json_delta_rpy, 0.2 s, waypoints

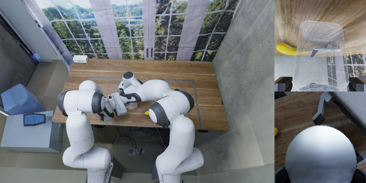R 511 48 133, 2 -3 -100, 29 96 -2, 77. L 474 89 99, 44 -86 -24, 89 46 1, 78. Camera -116 -43 1235, 52 3 -86, 4 -100 -2

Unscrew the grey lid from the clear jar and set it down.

{"right": {"position": {"x": 1.1, "y": 15.9, "z": -2.7}, "rotation": {"roll": 1.3, "pitch": 1.3, "yaw": 20.5}, "grip": 0.79}, "left": {"position": {"x": 4.6, "y": -5.0, "z": -5.8}, "rotation": {"roll": 0.6, "pitch": 0.7, "yaw": -0.6}, "grip": 0.92}}
